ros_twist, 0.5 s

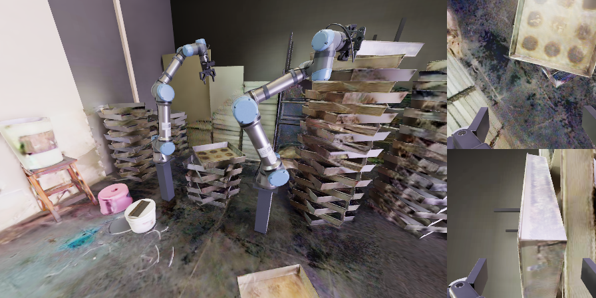R 150 -795 1286, 83 -55 6, 6 -2 -100, 88. L 358 145 1099, 21 -12 -97, -83 50 -24, 87. Camera -984 -559 1108, 85 36 -39, 39 -92 0

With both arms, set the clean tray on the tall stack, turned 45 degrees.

right_twist: {linear: {x: -0.020, y: 0.012, z: 0.027}, angular: {x: 0.00, y: 0.00, z: 0.00}}
right_gripper: {position: 0.087}
left_twist: {linear: {x: 0.000, y: 0.000, z: 0.000}, angular: {x: 0.00, y: 0.00, z: 0.00}}
left_gripper: {position: 0.088}
